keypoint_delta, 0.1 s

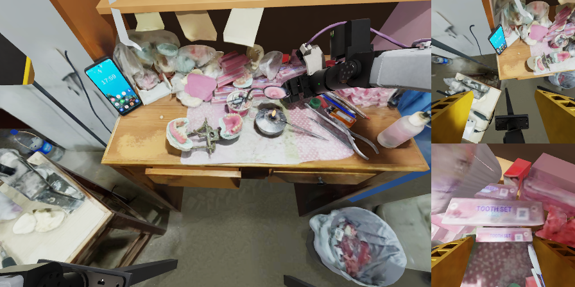R 226 435 432, -25 76 59, 92 0 39, 89. L -311 158 210, 8 89 45, 99 0 -16, 93. Camera 612, -5 87 49, 100 6 0

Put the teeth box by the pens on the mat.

R500500500504500502496499499
